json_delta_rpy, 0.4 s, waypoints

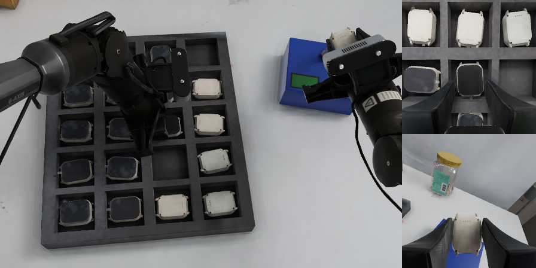R 391 -243 174, 95 10 -30, 21 -91 35, 37. L 319 33 49, 3 -31 -95, -100 -9 0, 42. Camera -10 0 724, 41 -5 -91, -1 -100 5

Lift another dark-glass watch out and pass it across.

{"right": {"grip": 0.26}, "left": {"position": {"x": -0.2, "y": -1.8, "z": -8.1}, "rotation": {"roll": -0.6, "pitch": 0.0, "yaw": 0.2}, "grip": 0.41}}
